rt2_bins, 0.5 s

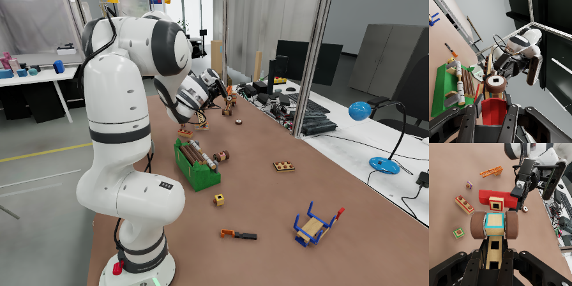R 352 55 258, 44 51 -74, 88 -11 46, 32. L 406 149 276, -60 -80 4, -37 32 87, 44. Camera 53 -936 716, 30 79 -53, 93 -36 0

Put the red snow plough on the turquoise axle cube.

0 128 128 128 128 128 128 255 128 129 128 128 129 129 244
